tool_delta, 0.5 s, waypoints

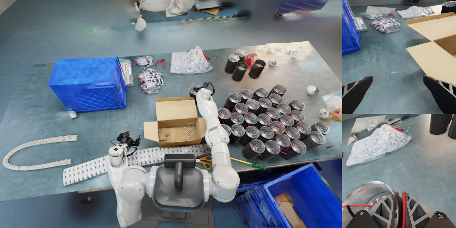R 242 1128 892, 9 64 76, 94 21 -28, 9. L -258 1120 498, 23 56 79, 96 2 -29, 82. Camera 1288, 0 86 51, 100 0 0

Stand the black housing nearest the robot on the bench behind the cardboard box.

R507495498501501500491
